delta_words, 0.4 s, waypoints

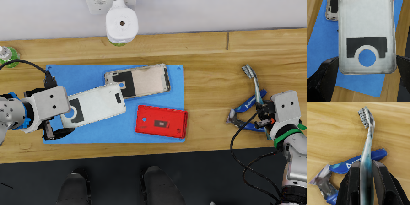R 305 822 145, -22 67 71, 96 1 29, 14. L -135 763 112, 56 81 16, 30 -2 -95, 69. Camera 864, 6 98 18, 100 -6 0

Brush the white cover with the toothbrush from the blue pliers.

R right 1 down 18 near 2 tipleft 1 close 14 L left 11 down 14 near 5 cw 5 close 41
